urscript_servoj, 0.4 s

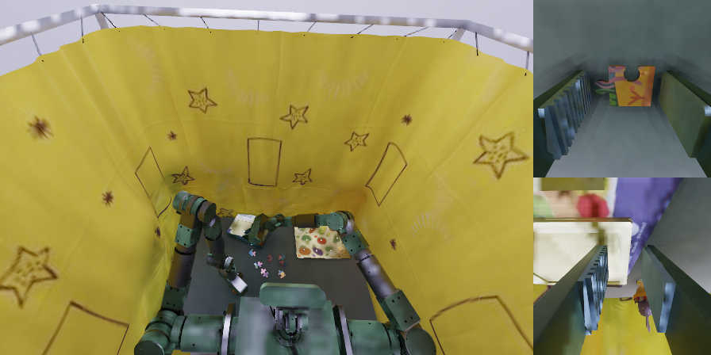R joints 17 116 -45 -64 -20 -17 -32, 502 176 59, 12 63 -77, -98 20 1, 24. L joints -54 103 72 -143 -8 1 -154, 232 206 12, -1 -1 -100, -65 -76 1, 50. Camera -117 74 1147, 70 0 -71, 2 -100 3
servoj([0.2910, 2.0229, -0.7936, -1.1096, -0.3510, -0.2974, -0.5619]) # right
rq_move(183) # right
servoj([-0.9445, 1.8026, 1.2496, -2.5029, -0.1424, 0.0152, -2.6940]) # left
rq_move(106) # left

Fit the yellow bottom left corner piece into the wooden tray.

servoj([0.2840, 2.0229, -0.7968, -1.1045, -0.3524, -0.2941, -0.5627]) # right
rq_move(184) # right
servoj([-0.9529, 1.8018, 1.2477, -2.5009, -0.1419, 0.0041, -2.6929]) # left
rq_move(107) # left
